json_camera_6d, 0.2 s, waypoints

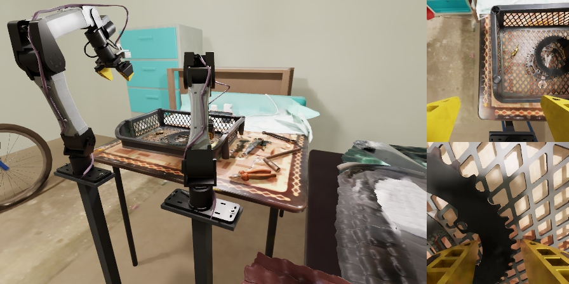R -47 -15 986, 1 89 45, 100 4 -9, 49. L -396 -270 886, 18 66 73, 92 14 -36, 94. Camera 373, -1 -93 -37
{"right": {"position": [-0.047, -0.015, 0.986], "rotation": [0.099, -0.445, 0.890, 0.995, 0.039, -0.091], "gripper": 0.049}, "left": {"position": [-0.396, -0.270, 0.886], "rotation": [0.343, -0.740, 0.579, 0.921, 0.145, -0.361], "gripper": 0.094}}

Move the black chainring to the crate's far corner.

{"right": {"position": [-0.047, -0.015, 0.990], "rotation": [0.100, -0.462, 0.881, 0.995, 0.038, -0.093], "gripper": 0.045}, "left": {"position": [-0.396, -0.270, 0.886], "rotation": [0.343, -0.740, 0.579, 0.921, 0.145, -0.361], "gripper": 0.094}}
